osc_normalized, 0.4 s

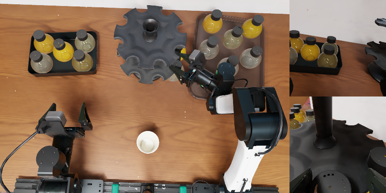R 450 -92 115, 59 80 -12, 81 -59 0, 60. L 243 252 193, 100 1 -8, 2 -99 16, 93. Camera 37 26 905, 33 0 -94, 3 -100 2

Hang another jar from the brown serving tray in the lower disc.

[0.102, -0.038, 0.005, 0.015, -0.003, 0.151, -0.28, 0.000, 0.000, 0.000, 0.000, 0.000, 0.000, -0.99]
